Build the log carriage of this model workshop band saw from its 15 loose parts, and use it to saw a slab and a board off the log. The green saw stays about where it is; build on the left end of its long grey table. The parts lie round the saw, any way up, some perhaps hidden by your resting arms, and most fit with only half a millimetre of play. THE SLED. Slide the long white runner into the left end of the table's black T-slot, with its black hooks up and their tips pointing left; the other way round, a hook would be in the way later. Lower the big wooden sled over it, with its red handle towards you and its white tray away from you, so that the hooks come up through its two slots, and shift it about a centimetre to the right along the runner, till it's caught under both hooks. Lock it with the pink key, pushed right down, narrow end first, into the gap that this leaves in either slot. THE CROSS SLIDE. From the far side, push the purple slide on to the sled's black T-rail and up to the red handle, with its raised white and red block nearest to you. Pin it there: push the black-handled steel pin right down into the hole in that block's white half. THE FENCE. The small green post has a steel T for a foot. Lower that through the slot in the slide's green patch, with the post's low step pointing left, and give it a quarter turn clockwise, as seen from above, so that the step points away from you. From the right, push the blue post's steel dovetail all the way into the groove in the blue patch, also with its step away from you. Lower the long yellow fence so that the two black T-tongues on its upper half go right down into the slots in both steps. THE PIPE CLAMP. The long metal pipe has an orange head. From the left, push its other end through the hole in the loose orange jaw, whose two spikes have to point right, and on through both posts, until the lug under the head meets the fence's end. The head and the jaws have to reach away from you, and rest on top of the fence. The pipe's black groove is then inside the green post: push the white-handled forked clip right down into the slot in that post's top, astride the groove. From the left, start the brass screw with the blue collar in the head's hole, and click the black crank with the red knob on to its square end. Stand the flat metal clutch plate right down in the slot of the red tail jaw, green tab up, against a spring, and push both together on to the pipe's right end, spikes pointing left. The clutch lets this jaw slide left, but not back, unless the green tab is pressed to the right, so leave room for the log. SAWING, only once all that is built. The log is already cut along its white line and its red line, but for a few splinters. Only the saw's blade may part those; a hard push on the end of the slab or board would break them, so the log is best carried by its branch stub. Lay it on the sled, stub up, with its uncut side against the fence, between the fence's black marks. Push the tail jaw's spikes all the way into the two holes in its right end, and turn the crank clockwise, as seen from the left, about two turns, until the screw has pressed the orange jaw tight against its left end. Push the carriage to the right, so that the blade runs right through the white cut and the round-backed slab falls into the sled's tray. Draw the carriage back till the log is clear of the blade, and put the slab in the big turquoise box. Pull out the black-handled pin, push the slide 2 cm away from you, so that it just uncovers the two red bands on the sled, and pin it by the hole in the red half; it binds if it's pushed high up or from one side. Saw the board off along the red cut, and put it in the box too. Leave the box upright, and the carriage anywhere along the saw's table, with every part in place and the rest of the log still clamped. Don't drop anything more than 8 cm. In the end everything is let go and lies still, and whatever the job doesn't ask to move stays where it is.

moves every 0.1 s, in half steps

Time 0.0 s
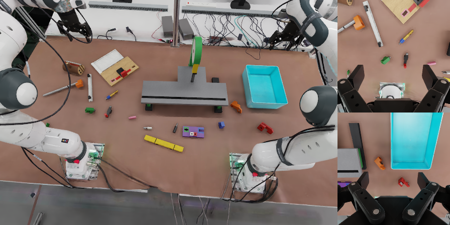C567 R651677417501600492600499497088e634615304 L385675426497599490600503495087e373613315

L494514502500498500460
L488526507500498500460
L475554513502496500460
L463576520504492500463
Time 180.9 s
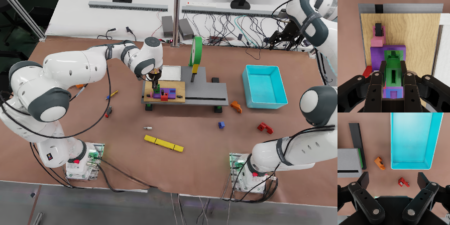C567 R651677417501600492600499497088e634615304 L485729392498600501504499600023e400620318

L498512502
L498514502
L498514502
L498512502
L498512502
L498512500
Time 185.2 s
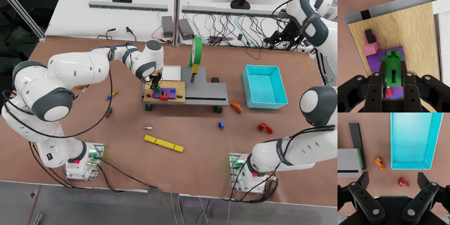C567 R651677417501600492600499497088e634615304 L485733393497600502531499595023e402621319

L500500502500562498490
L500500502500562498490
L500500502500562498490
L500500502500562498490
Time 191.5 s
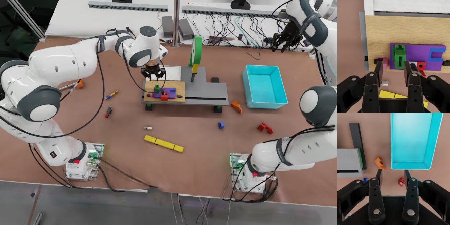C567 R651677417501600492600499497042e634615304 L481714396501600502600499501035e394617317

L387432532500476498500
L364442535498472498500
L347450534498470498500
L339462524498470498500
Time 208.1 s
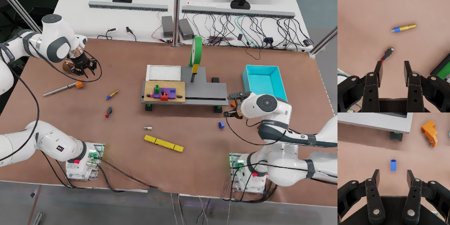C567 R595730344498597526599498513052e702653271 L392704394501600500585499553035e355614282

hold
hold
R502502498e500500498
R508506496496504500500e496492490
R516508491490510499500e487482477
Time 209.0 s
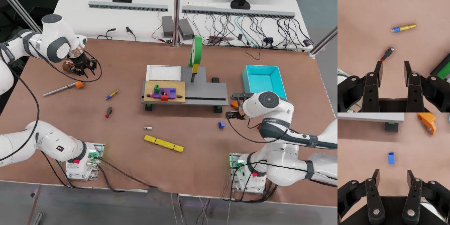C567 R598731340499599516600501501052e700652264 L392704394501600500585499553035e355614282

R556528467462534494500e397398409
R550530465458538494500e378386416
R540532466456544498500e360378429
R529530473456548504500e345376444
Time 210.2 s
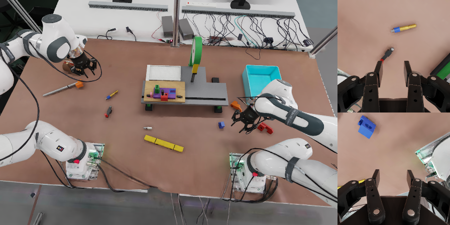C567 R602739327465588468569501428052e649622245 L392704395501600500585499553035e355613282

R491534569477568527500e384436616
R496536576481566525500e402444623
R502536580483564525500e420454626
R506536580487560523500e438462625
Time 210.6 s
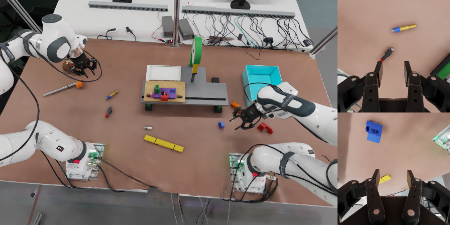C567 R600742334444579475543501410052e636616254 L392704395501600500585499553035e355613282

R512536578489554521500e454468622
R516536573493548518500e468474614
R517536567495542514500e477480605
R517532559497534510500e487484593
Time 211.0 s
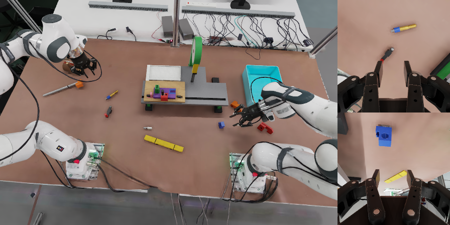C567 R601744340433573485522500402052e631613263 L392704395501600500585499553035e355613282

R516530549496524506500e492488579
R514526539498516504500e497490566
R514522533500512502500
R511522529500510502500
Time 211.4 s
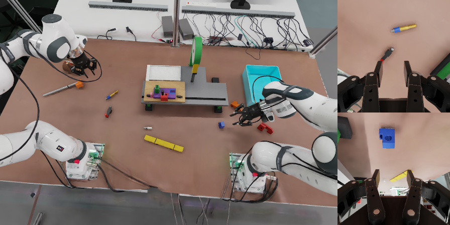C567 R601745342431571487517499401052e630613267 L392704395501600500585499553035e355613282

R511520527502508502500
R511520527502508500500
R511520527502508500500
R511520527502508500500
R511520527502508500500
R511520527502508500500
R511520519500506502500
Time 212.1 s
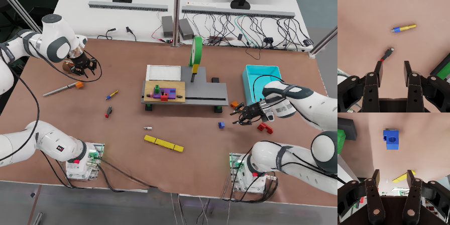C567 R602745345431572490514501401052e629612268 L392704395501600500585499553035e355613282

R507518512
R504516504
R502512500
R500508500
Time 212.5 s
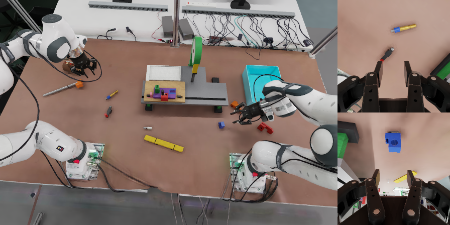C567 R603747346430571491514500401052e630612272 L392704395501600500585499553035e355613282

R500506498
R500504498
R500504498
R500506498
R500506498
R500506498
R500506498
R500506498
R500506496
R500504496
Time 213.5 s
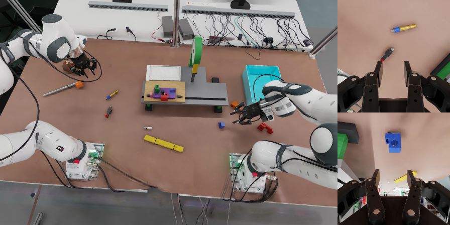C567 R603747346430571490513500401052e630612272 L392704395501600500585499553035e355613282

hold
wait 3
R500506500
R498514500
R496528498
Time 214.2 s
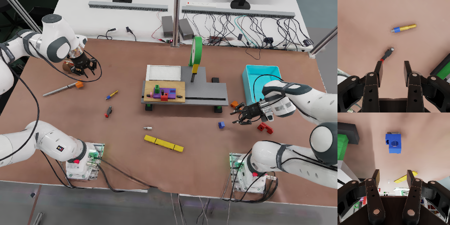C567 R603748346430571491513500401052e630612274 L392704395501600500585499553035e355613282

R494540496
R492554492
R490566493
R488566491
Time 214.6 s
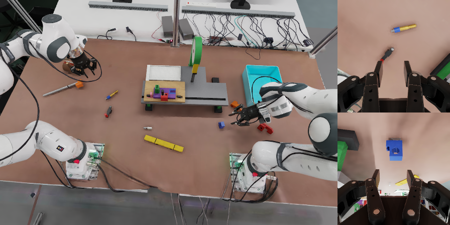C567 R602755346430571492512501401052e631612281 L392704395501600500585499553035e355613282

R488562493
R488550497
R490540500
R490530502
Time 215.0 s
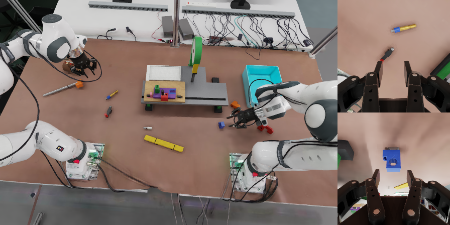C567 R601762345430570491512500401052e632612292 L392704395501600500585499553035e355613282

R492524502
R492514502
R494508502
R494502502
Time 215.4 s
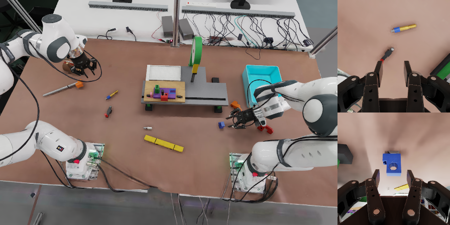C567 R601765345429570491512499401052e633613296 L392704395501600500585499553035e355613282

R494500502
R494500500
R494500500
R494500498
R494500498
R494500498
R494500498
R494500498
R494500498
hold
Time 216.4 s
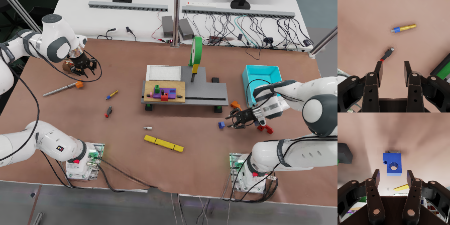C567 R600765345430571490514500401052e633613296 L392704395501600500585499553035e355613282

hold
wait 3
R500500500
R496502498
R494504496498504500500
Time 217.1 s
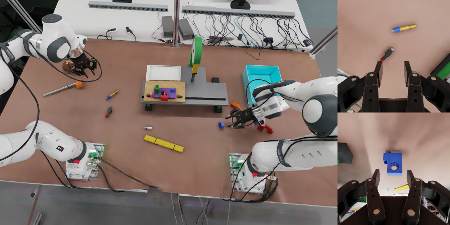C567 R600765346430571491513500401052e633613296 L392704395501600500585499553035e355613282

R492506494
R492510492
R492512490
R488516491
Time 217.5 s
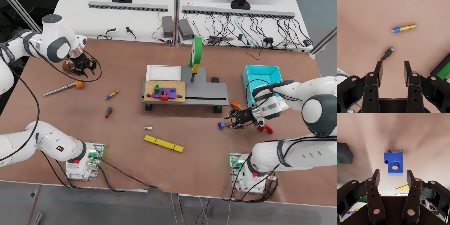C567 R599765346430571492511499401052e632613297 L392704395501600500585499553035e355613282

R484520491
R482522491
R483522489
R486520491
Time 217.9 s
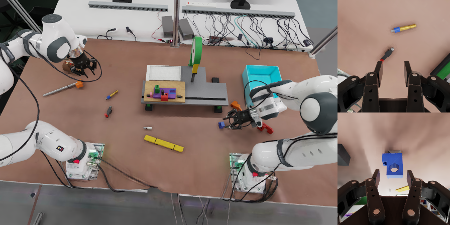C567 R597768345430571492510499401052e632614299 L392704395501600500585499553035e355613282

R488518495
R488516497
R488516499
R488514499
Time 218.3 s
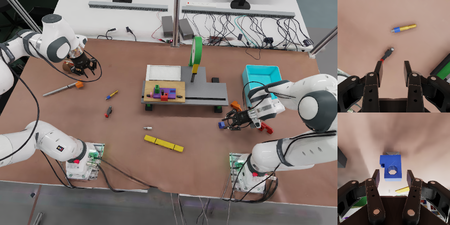C567 R595769344430571492510499401052e631614301 L392704395501600500585499553035e355613282

R490510500
R492508502
R494506504
R496504504
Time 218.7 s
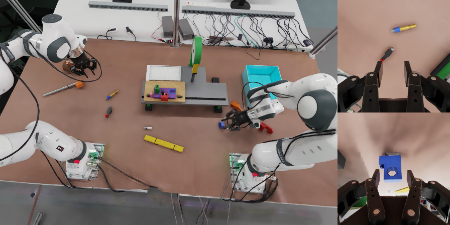C567 R595770344430571491511498401052e631615303 L392704395501600500585499553035e355613282

R496504502
R496504502
R496504502
R496504502
R496504502
R496504502
R498504500
hold
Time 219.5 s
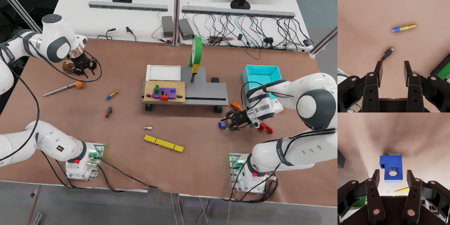C567 R594770344430571491512499401052e631615303 L392704395501600500585499553035e355613282

hold
hold
hold
hold
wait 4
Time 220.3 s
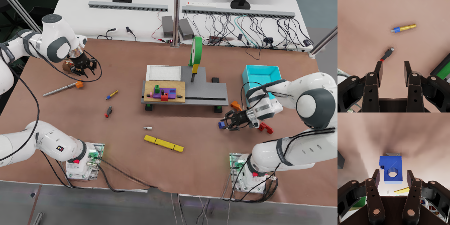C567 R594771344430571491512499401052e631615304 L392704395501600500585499553035e355613282

R502498502502500500460
R502498502502500500460
R500498500500500500460
R500498500500500500464
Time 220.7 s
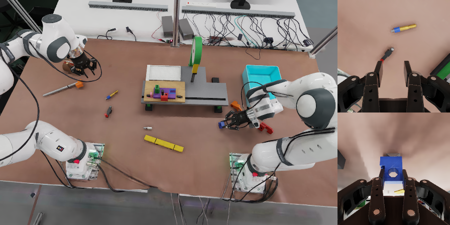C567 R594771344430571491512499401033e631615304 L392704395501600500585499553035e355613282

R500498500500500500467
R500498500500500500467
R500498500500500500467
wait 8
R500482500 L516500497500504498466
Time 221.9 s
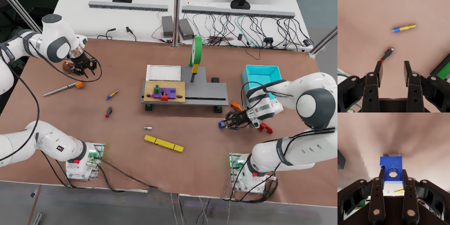C567 R594771344430571491512499401033e631615303 L392704395501600500585499553034e356613282

R500466500 L530500493502506498466
R496444502 L559504485502512494467
R490422500 L585506480502518492483
R474404505498502500490 L617518472501526488500
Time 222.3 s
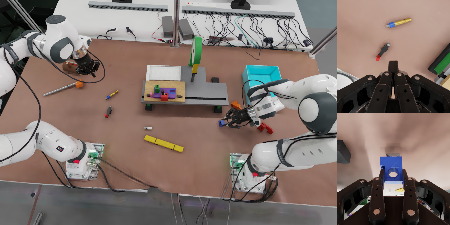C567 R594766347430571492511500401033e631614298 L400703392503600499588497548001e356613283

R460396508 L637528469503530486500
R435388517500504500490 L645548469503532486500
R415386524 L643562469503532486500
R392386535498502498490 L631578471503532486500
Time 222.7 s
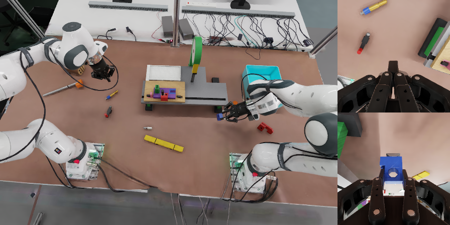C567 R586752353430571494509500400033e628612283 L421708387511599500594490533001e357613286

R376386548498504500490 L621588474503530486500
R365390561 L611602476505530486500
R361396569498506502490 L605612477505530486500
R360406575496508502490 L599614477505530486500
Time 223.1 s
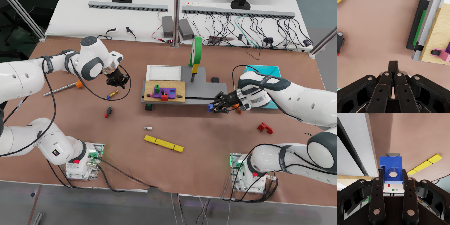C567 R567736362431572495507501400033e626612275 L439722384518598499597482517001e362611294

R360412579496510502490 L595614479505530488500
R360422581496510502490 L585602484507526488500
R360434583496508504490 L578594488507524490500
R366448583494508504490 L566580493508520492500
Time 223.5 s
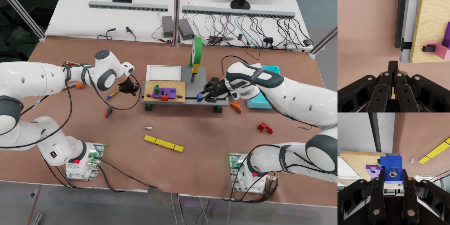C567 R548722372430572499503502400033e624612277 L452737381524597498597476503001e372611303

R374460580494506502490 L558570495506518492500
R386478576494506502490 L548556500504512496500
R395490569494504500490 L540544504504506498500
R409506561494504498490 L532530508
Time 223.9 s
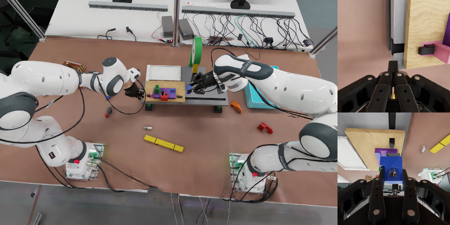C567 R532717382429570501500502400033e622613288 L458745379526597498597474497001e380612308

R419518554494502498490 L529520511
R430532546 L520512509
R440544541496502498490 L514506507
R454558532 L508504506
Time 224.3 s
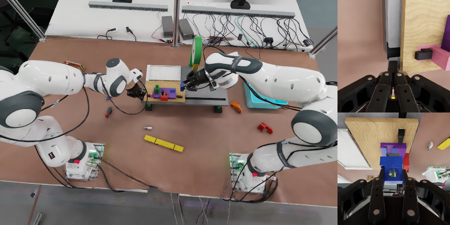C567 R524720388429570501498500400033e619614298 L461747380526597498597474497001e383613310

R463568524 L508502504
R471566517 L504502504
R479562513 L502502504
R481548511 L502502504
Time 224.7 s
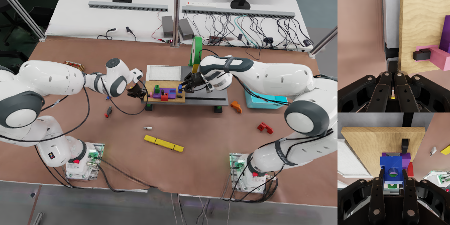C567 R522729389430572501498499400033e617617306 L461747380526597498596474497001e383613310

R482534509 L502502504
R482518507 L502502504
R482508505
R482504505
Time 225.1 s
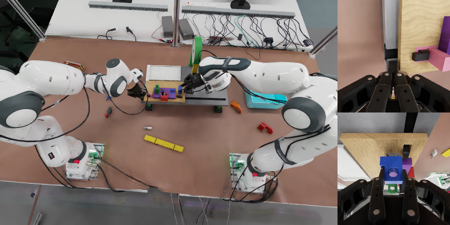C567 R522732390430571500498499400033e617618309 L462747380526596499596474497001e383613310

R482502505
R484504505
R484504505
R484504505
R484504505
R484504505
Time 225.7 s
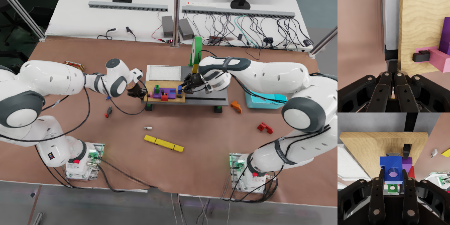C567 R521732390430571500498499400033e617618309 L461747380526596499596474497001e383613310

R484504503
R486506503
R492506504
R496504504
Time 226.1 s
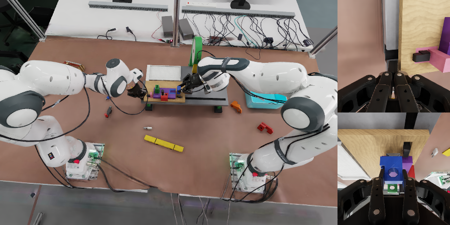C567 R520732390430571501498499400033e616618309 L461747380526596499596474497001e383613310

R498502506
R498502504
R498502504
R500502504
R500502504
R500502504
R500502504
R500502504
R498502504
R498502502
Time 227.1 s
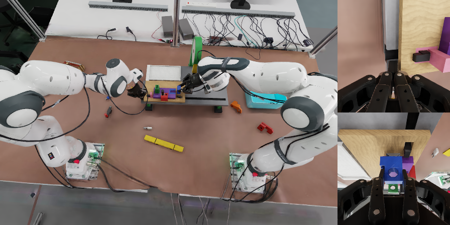C567 R520733390430571501498499400033e616618309 L461747380526596499596474497001e383613310

hold
hold
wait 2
R496498502
R492496502
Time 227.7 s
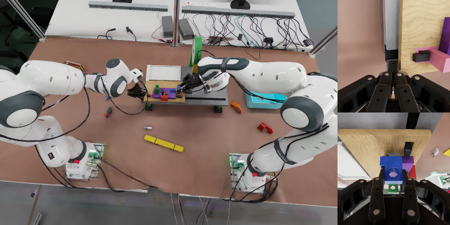C567 R520733390429571501498499400033e616619310 L461747380526596499596474497001e383613310

R492496502
R494498500
hold
hold
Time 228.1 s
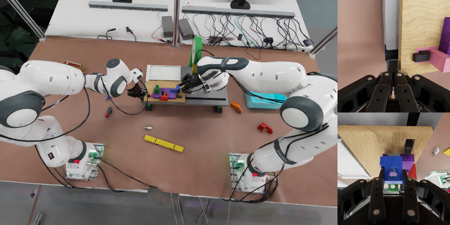C567 R519732390429571501499500400033e616619310 L461747380526596499596474497001e383613310

hold
R496502502
R492502500
R488500501
R486500501
R486500501
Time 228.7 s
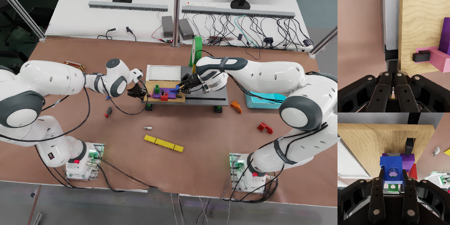C567 R517732391429571501499500400033e615619311 L461747380526596499596474497001e383613310

R484500501
R488498501
R492498500
R496498500
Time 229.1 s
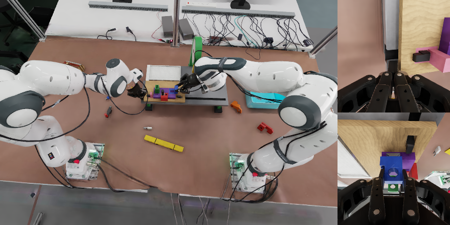C567 R516733391429571501499500400033e615620311 L461747380526596499596474497001e383613310

hold
hold
hold
hold
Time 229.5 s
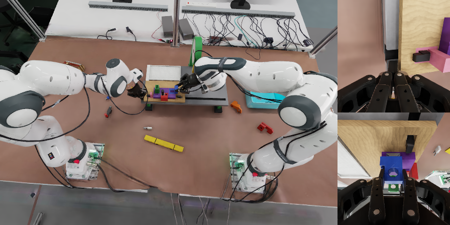C567 R516733391429570501498499400033e615620311 L461747380526596499596474497001e383613310

hold
hold
R496498500
R492498500
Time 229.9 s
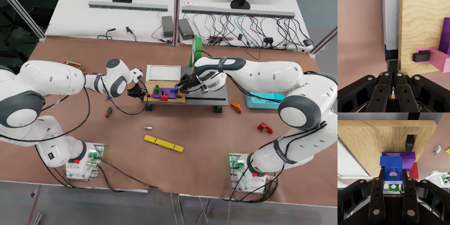C567 R516732391429571501498499400033e615620311 L461747380526596499596474497001e383613310

R484498501
R476498499
R472498499
R472498501
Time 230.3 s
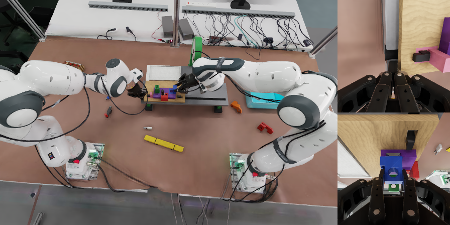C567 R513732391430571501498499400033e614620312 L461747380526596499596474497001e383613310

R476498501
R478498501
R480498501
R482498501
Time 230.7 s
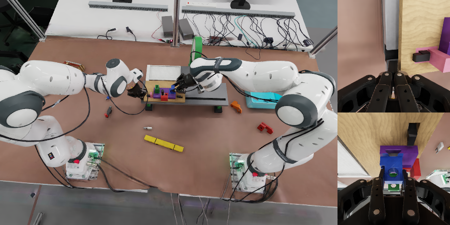C567 R510732391430571501498499400033e613621313 L461747380526596499596474497001e383613310

R484498501
R488498501
R492498500
R494498500
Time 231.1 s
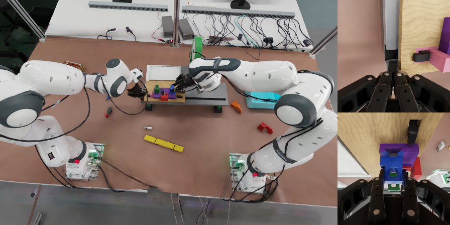C567 R509733391430571501498499400033e612621314 L461747380526596499596474497001e383613310

R494498500
R494498500
R494498500
R494498500
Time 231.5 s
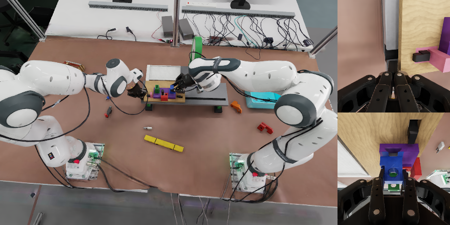C567 R509733391430571501498499400033e612621314 L461747380526596499596474497001e383613310

R494498500
R496498498
R496498498
R496498498
R496498498
R496498498
R498498500500500500514
R500500500500500500512
R500500500500500500512
